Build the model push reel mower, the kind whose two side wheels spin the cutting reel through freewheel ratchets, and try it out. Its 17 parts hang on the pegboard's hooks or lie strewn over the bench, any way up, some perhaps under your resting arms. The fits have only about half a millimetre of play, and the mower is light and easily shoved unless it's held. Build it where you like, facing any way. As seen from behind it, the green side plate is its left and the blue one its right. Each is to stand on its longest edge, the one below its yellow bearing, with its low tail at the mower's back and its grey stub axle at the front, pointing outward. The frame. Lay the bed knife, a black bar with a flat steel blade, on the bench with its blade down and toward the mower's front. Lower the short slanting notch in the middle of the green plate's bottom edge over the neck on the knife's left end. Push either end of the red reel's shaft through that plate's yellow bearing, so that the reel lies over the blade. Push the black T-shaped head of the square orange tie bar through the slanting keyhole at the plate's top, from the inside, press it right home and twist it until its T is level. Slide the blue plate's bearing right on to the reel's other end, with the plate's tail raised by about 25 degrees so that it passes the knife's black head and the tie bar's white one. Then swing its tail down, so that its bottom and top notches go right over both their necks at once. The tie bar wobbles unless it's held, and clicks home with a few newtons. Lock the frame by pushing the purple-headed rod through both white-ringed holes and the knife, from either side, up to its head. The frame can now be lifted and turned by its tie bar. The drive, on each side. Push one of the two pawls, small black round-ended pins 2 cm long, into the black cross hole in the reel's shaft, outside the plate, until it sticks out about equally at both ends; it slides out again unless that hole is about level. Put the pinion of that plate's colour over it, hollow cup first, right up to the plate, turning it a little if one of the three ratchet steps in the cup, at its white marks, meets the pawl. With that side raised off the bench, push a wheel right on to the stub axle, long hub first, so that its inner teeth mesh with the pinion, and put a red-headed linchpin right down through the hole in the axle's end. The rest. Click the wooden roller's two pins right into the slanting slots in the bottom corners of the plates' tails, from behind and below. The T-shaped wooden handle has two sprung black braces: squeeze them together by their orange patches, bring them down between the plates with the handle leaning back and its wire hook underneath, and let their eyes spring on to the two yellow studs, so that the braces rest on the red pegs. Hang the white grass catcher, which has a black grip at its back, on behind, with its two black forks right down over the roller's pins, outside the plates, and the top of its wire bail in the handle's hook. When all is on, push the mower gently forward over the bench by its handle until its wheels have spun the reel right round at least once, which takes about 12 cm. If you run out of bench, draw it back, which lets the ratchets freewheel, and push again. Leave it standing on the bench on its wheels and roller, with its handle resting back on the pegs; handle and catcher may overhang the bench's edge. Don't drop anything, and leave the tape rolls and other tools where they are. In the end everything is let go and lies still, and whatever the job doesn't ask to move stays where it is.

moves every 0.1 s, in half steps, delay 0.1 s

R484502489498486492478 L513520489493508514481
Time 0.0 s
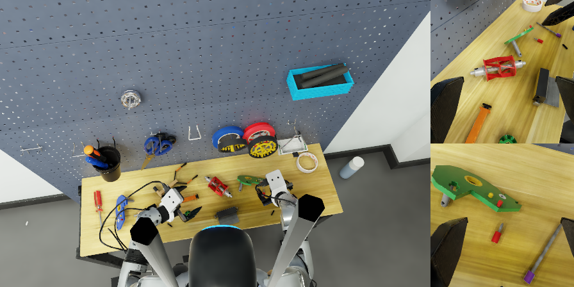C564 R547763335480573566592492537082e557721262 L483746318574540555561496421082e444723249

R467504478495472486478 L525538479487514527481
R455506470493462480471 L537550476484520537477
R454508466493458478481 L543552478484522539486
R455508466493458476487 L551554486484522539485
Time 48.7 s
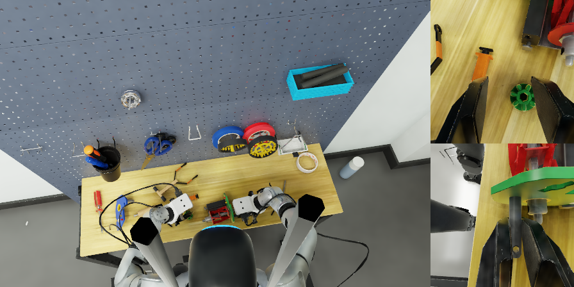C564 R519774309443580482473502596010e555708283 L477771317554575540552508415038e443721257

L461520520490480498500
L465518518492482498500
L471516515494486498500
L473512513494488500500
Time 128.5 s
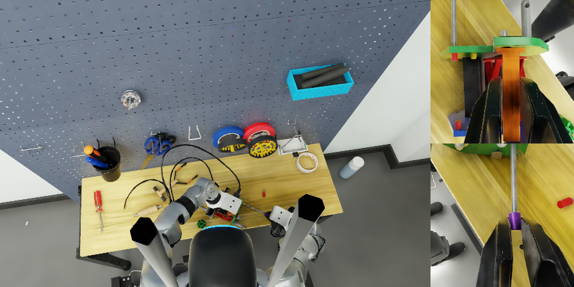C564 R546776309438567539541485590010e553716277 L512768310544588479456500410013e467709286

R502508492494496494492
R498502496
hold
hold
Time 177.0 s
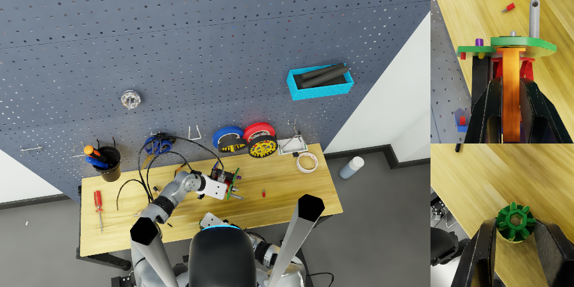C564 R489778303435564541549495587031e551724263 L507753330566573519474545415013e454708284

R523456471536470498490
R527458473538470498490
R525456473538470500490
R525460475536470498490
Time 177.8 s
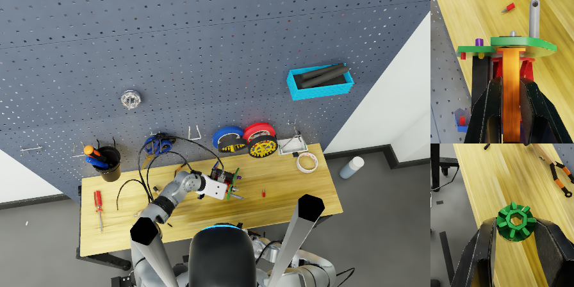C564 R501766296424551540516454588031e567715260 L507753330566573519474546415013e454708284

R540494500536470496490 L480512465500528504490
R542500504536470496490 L474518463498528506490
R546508508536470494490 L472520461498528506490
R550514510534470494490 L472520459496528506490
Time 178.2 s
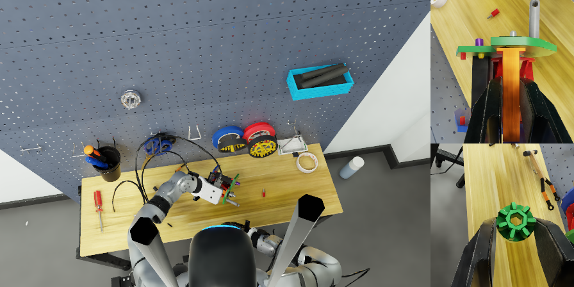C564 R507765297418544537500435576031e569712262 L504753325567573510462546420013e452708284

R549518514534472492490 L472520459496528506490
R545518514534472492490 L470522459496528506490
R540518512534472492490 L470520461496528506490
R536518508532472491490 L470518461498528506490
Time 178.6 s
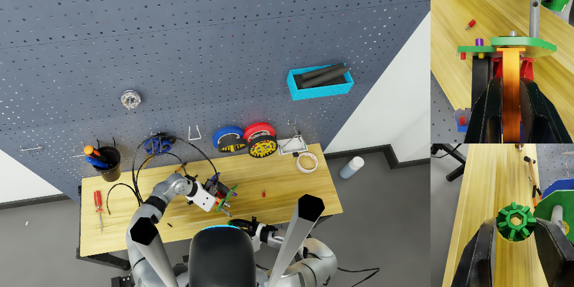C564 R513767300413538531485419557031e567712267 L501755319567575498448544427013e451707283

R530516505532472491490 L470518461498528506490
R526512505535472490490 L470518461498528506490
R516508503535472490490 L477514473496518506490
R510506502537474490490 L487510483496510504490
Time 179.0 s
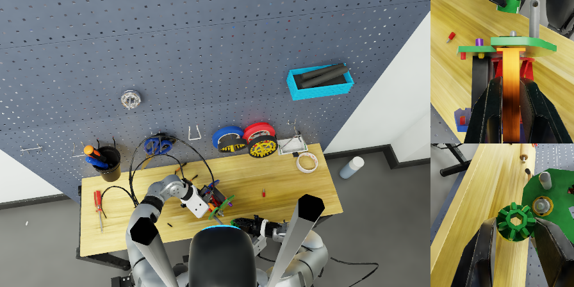C564 R516768301409535522473410535031e562713272 L496757314564576487436543436013e451707284

R500500502536474492490 L494508490
R492496500536474492490 L496506494
R482492497538472492490 L496506494
R478490497538474492490 L496506494
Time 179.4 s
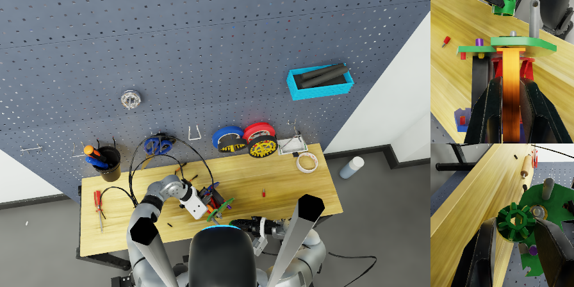C564 R514768300407535513466407510031e561712274 L496758312563576485434542437013e452707284

R478490499536474492490 L496504496
R480490499532478491490 L498502498
R486494501526484493490
R492496508518490495490
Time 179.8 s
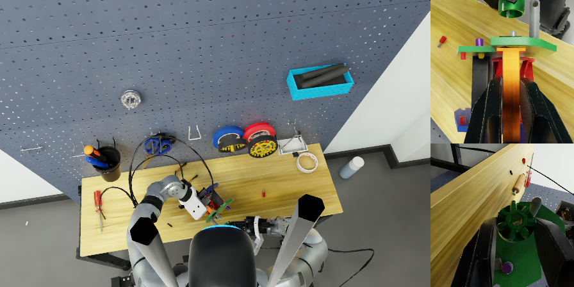C564 R509766297407537504463408484031e562711275 L495758312562577484434541437013e452707284

R493498514514494497490
R491498516510496496490
R491500516508498496490
R493500518508498496490
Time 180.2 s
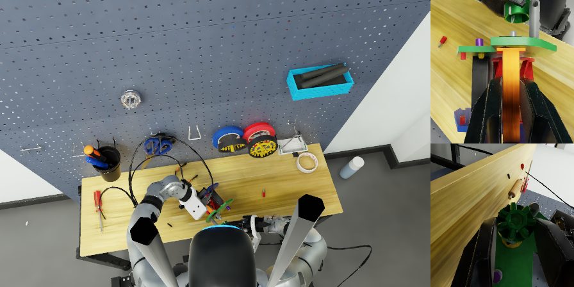C564 R507766298407537502463410477031e562711276 L495758312562577484434541437013e452707284

R495498514506498498490
R503500512
R506500510
R506500510
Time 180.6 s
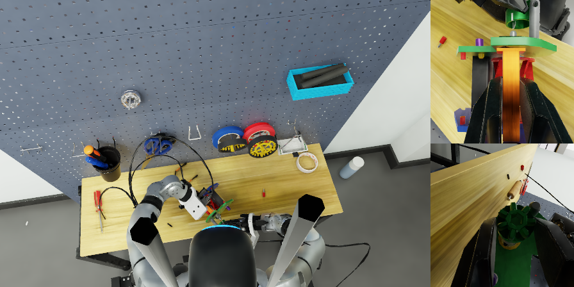C564 R505766299408538501463411474031e561711277 L495758312562577484434541437013e452707284

R506500510
R506498510
R506498508
R504498506
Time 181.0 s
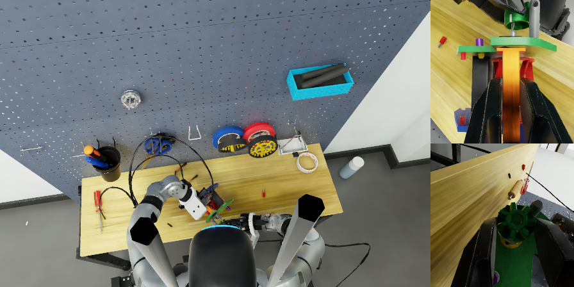C564 R505766299408538502463411474031e560711277 L495758312562577484434541437013e452707284

R504498504
R502500504
hold
hold
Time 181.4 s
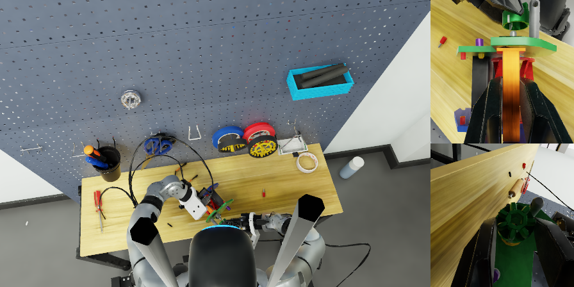C564 R506766300408539502462411474031e561711277 L495758312562577484434541437013e452707284

hold
hold
R498498502506500494490
R498498504513498487490
R496498504517498483490
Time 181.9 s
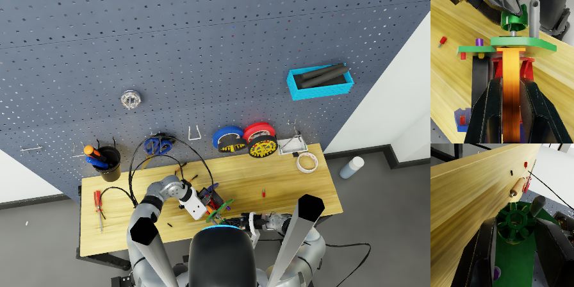C564 R506766301409541504459413471031e561710277 L495758312562577484434541437013e452707284

R496500504517496481490
R494500508513498487490
R492500508506498492490
R492502510
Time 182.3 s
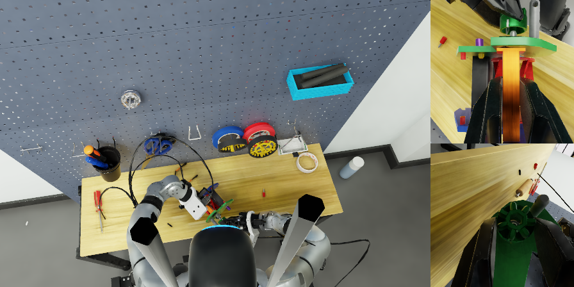C564 R505766302413548506453419465031e563708277 L495758312562577484434541437013e452707284

R490500508
R496502506
hold
hold
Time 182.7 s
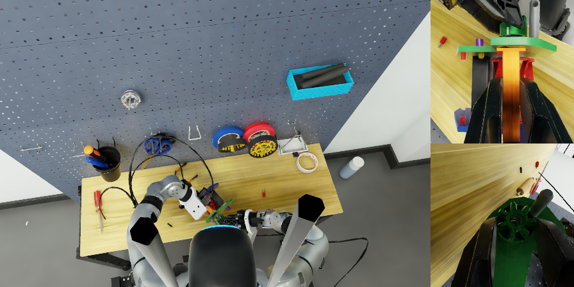C564 R504766303413549507453420464031e562708278 L495758312562577484434541437013e452707284

hold
hold
R498502502
R496502504
R496502508
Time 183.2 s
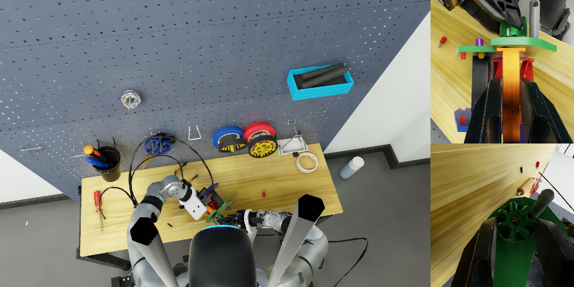C564 R504766303413549506452420464031e562708278 L495758312562577484434541437013e452707284

R496502508
R496502508
R494500508
R496500506
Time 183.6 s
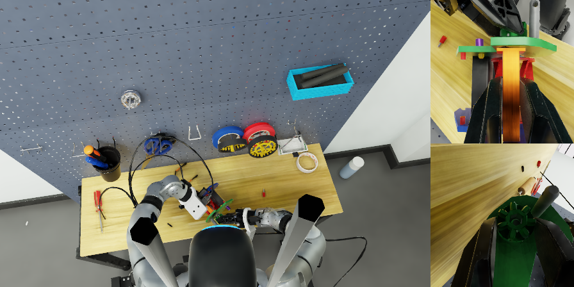C564 R503766304413549506452420464031e561709279 L495758312562577484434541437013e452707284

R498500504
hold
hold
hold
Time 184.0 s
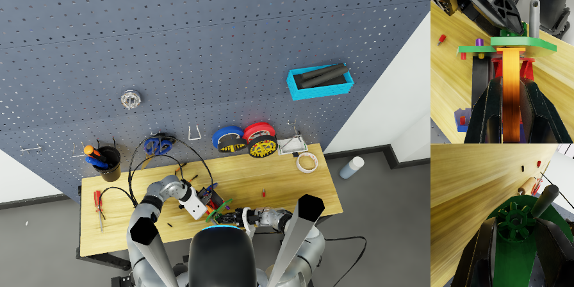C564 R503766305413549506452420464031e560709279 L495758312562577485434540437013e452707284

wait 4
R500500502508500492490
R500500502515500485490
R498498500521498481490
R502502498519496479490
R502504498515496483490 L496504502
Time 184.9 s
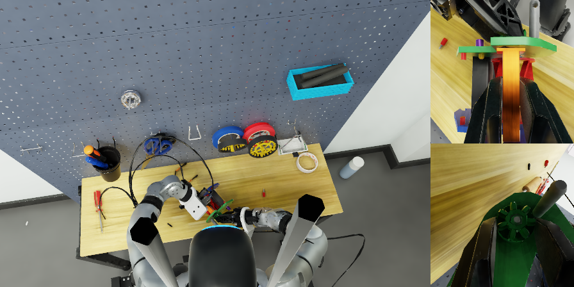C564 R502766306417555510446427458031e562708279 L495758312563576484434541438013e452707284

R500504500509496488490 L496504502
R498504500504498492490
R498502502
hold
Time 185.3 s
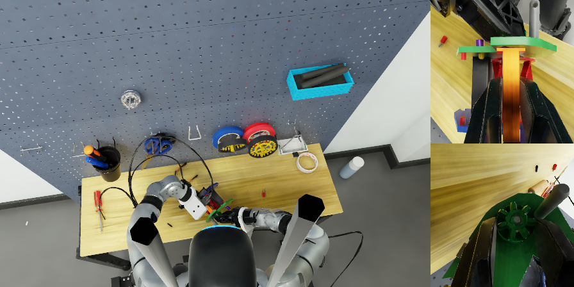C564 R502766306421559513442433454031e562707279 L495758312563576485434541437013e452707284

hold
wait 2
R498502500
R496500504
R498500504
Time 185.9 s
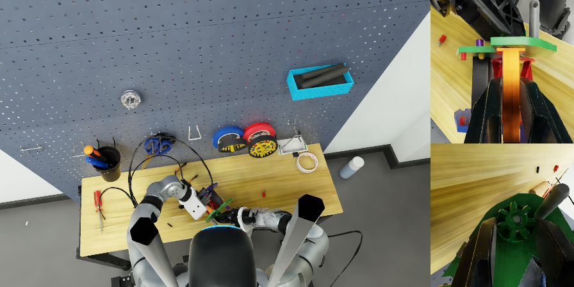C564 R502767306421560512442433454031e562707279 L495758312562577485434541437013e452707284

hold
L504498498
L502498498
hold
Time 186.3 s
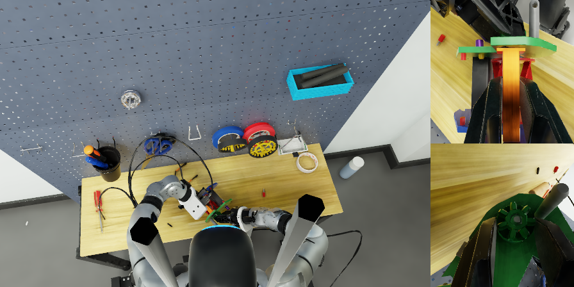C564 R501767306421561512442433453031e562707279 L495759312562577485434540437013e452707284

hold
hold
hold
R500500502502500500514
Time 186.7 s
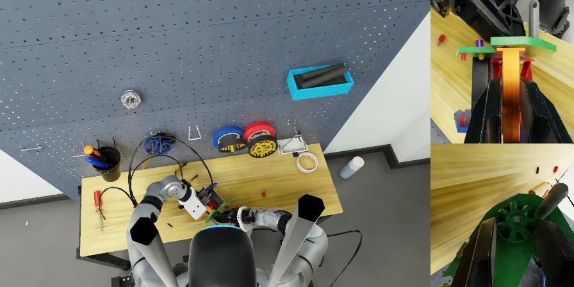C564 R501767306421560512442433453031e562707279 L494758312562577485434540437013e452707284

R500500502502500500510
R500500500500500500506
hold
hold
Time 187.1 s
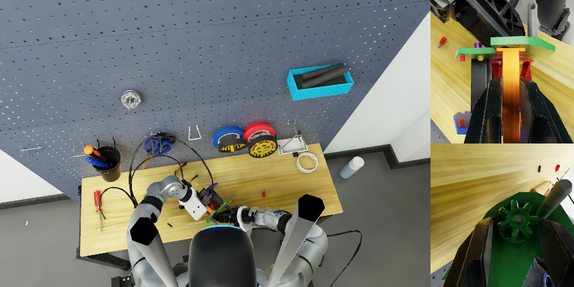C564 R501767307421561513441434453037e562707279 L495758312562577484434541438013e452707284

hold
R520484495
R540468492
R554452510506514500500 L496502502
R553446528510526502500 L494504502
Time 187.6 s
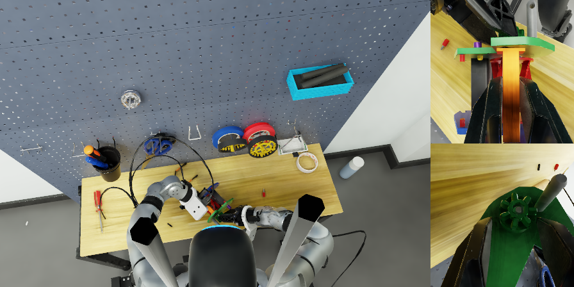C564 R507764307422561514440435453039e566704278 L496758312563576484434542438013e452707284

R538442538514534507500 L494502504
R542444548516538505500 L496502504
R538444550516540505496 L496502504
R542444550514540505500 L496502504
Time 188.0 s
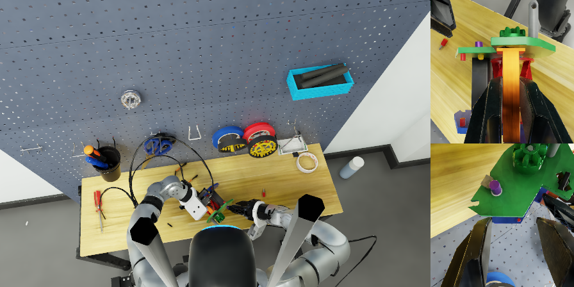C564 R515754315426558535432438459039e573698273 L495758312563576484434541437013e452707284

R546446550514542503500
R546446550514540503500
R548444552516542503500
R548444552516540503500
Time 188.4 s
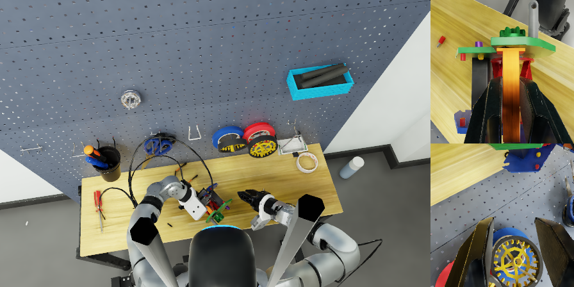C564 R524744325439552559424442473036e576694270 L495759312562577484434541437013e452707284

R548446550516540503500
R550444552518542503500
R552446550516542503500
R554446550516542503500
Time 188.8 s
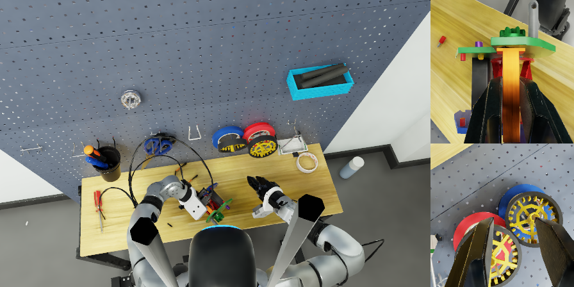C564 R530735334452545575420443484036e577692268 L495758312562577484434541437013e452707284

R556446551516542501500
R556444553518542501500
R536460536512526501500
R519482517506512500500
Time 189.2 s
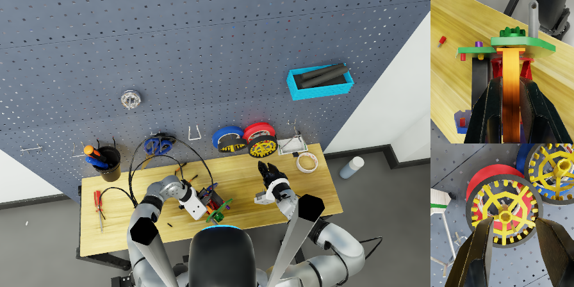C564 R539726343473536589418443498036e577691269 L495758312562577484434541437013e452707284

R512496505
R508498502
R506498500
R506498500
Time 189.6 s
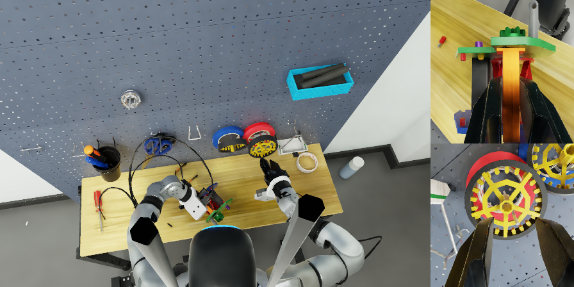C564 R540725343474536590418443499036e577692269 L495758312562577484434541437013e452707284

R506500500
R504500500
hold
hold
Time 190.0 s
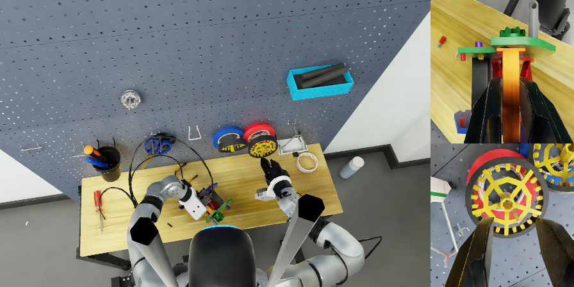C564 R540725344475536590418443500036e577692269 L495758312562577484434541437013e452707284

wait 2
R499508516498502500500
R499510528
R498510534500504502500
R497510522
R495508518
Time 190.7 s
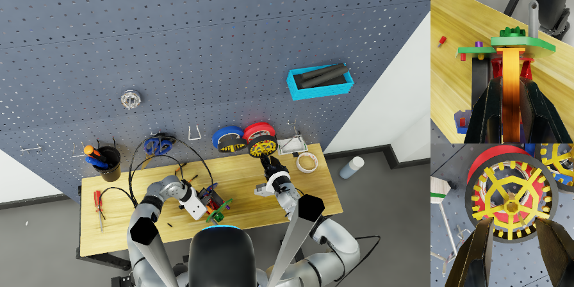C564 R541727348477536590418443502036e575694272 L495758312562577484434541437013e452707284

R493506518
R491506518
R493506518
R491504516
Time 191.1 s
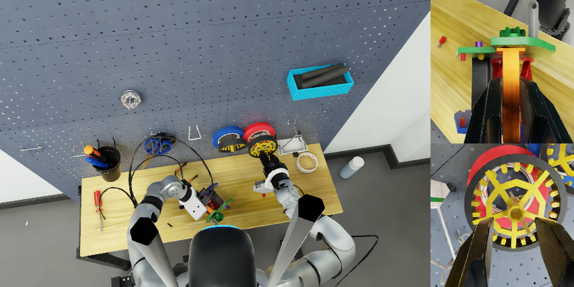C564 R540728351477536590418443502036e574695274 L495758312562577484434541437013e452707284

R491504514
R492502510
R492502508
R492500506500498502472
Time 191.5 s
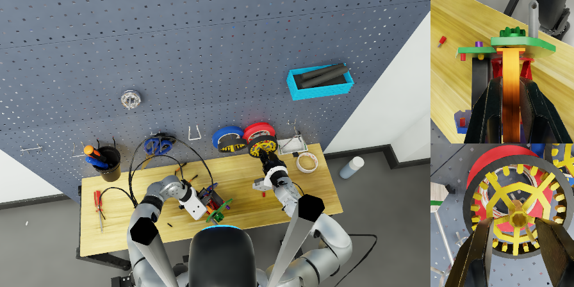C564 R540729353477536590418443502036e573696275 L495758312562577484434541437013e452707284

R492498504500498502472
R492496502500498502485
R492498502500498500492
R494498502500498500492
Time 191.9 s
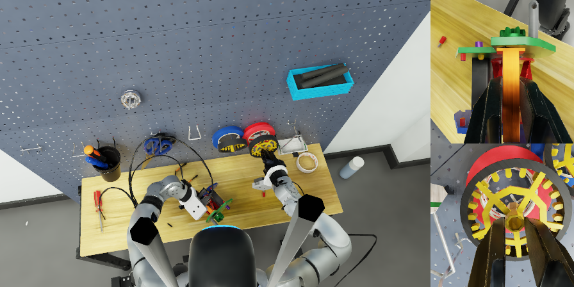C564 R540729353477536590418443502017e572696275 L495758312562577484434541437013e452707284

R494498502500498500492
hold
hold
hold
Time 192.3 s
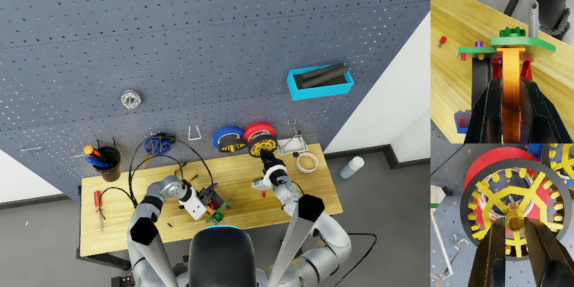C564 R539729353476537590418443501017e572696275 L495758312562577484434541437013e452707284

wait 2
R500494498
R500488498
R501484488
R505482482
R505482470
R506484466
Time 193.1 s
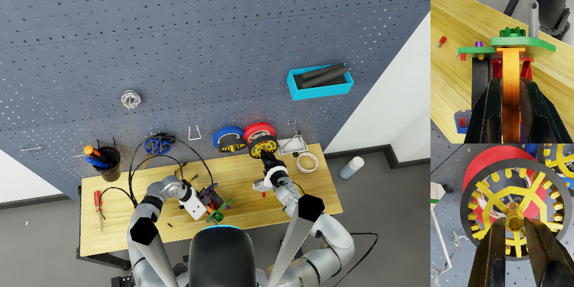C564 R540727350476537589418443501017e574694274 L495758312562577484434541437013e452707284

R505486472
R503488476
R503492478
R505496480
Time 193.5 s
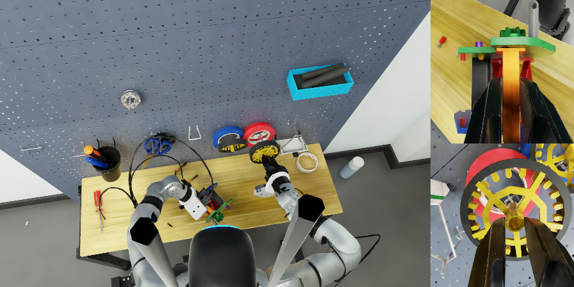C564 R540726346475537589418442502017e576692271 L495758312562577484434541437013e452707284

R505496482
R505494482
R505494482
R505494482
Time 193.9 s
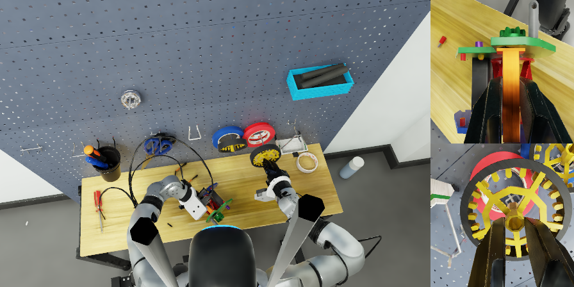C564 R540725343476537589419442502017e577691269 L495758312562577484434541437013e452707284

R505496488
R504496494
R502496498
R504498498
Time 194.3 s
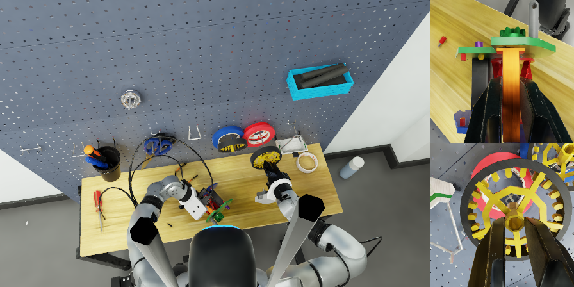C564 R540725341475537590419442502017e578691268 L495758312562577484434541437013e452707284

R504498500
R504498500
hold
hold
hold
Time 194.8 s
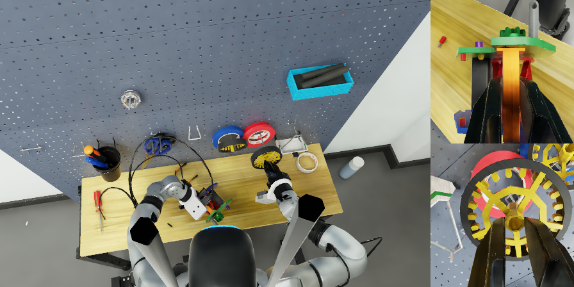C564 R541725341476537590418442502017e578691267 L495758312562577484434541437013e452707284

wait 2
R487518477498490506490 L488498505496490502490
R472534457495480512490 L475496513490478502490
R468534457497478512490 L473496515488476501490
R464536454497474514490 L473496513486474501490
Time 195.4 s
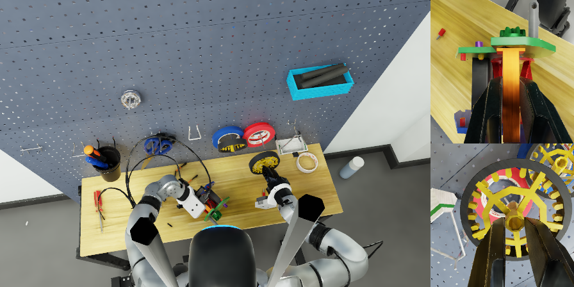C564 R538729336467537587421438497017e579691265 L492758314562577487438538431013e450707283

R460542448495470514490 L471496515484472501490
R466540452493474512490 L471498513486474503490
R462544450493474512490 L473496515486474501490
R460548444493472516490 L465498514484472503490
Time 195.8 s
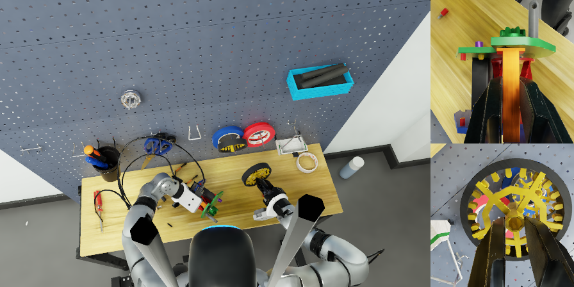C564 R533734328452534581427433486017e579693263 L488757316562578490448531420013e449706283

R464546448491474514490 L471498511486476501490
R466546446491474512490 L480502505490484502490
R461550442491470514490 L488502499494492500490
R466548446491474512490 L494502498
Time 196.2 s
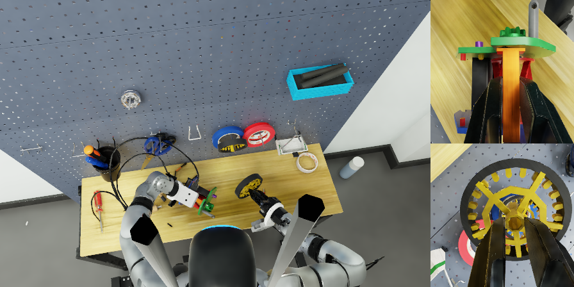C564 R527740321440532573435427478017e578696262 L485757318562578492456527414013e448706282

R466550444489474512490 L494502498
R463552438489472514490 L494502498
R467548442489474514490 L496502498
R469548441491472512490
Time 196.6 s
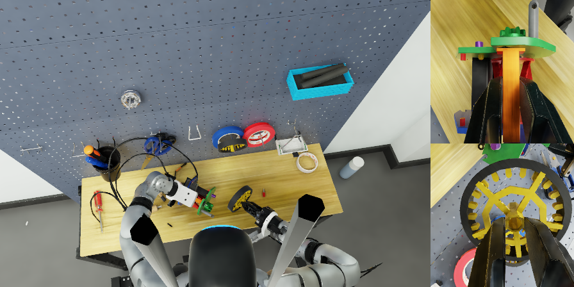C564 R521746313427528562445422471017e576701261 L484757318562578492457526414013e448706282

R467550436489472514490
R467548440489474512490
R472544447490478510490
R472540453490480508490
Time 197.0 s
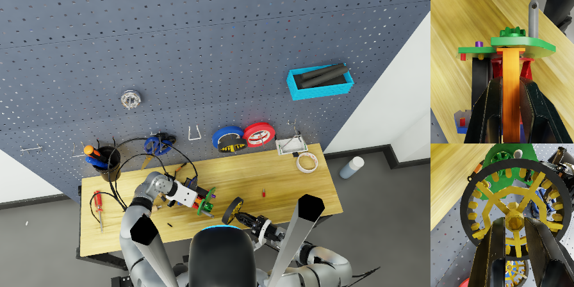C564 R516753305417523550456417465017e574707261 L484757318563577492457526413013e448706282

R472534459490482508490
R478528465492484506490
R481524469494486506490
R485518475494490504490
